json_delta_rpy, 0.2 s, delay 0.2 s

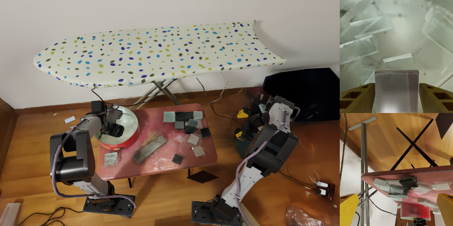R 381 -342 114, 22 47 -86, -97 15 -17, 94. L 340 283 43, 38 -10 -92, -25 -97 0, 50. Camera -98 -18 868, 57 3 -82, 8 -100 2

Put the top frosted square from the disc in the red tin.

{"left": {"grip": 0.49}}
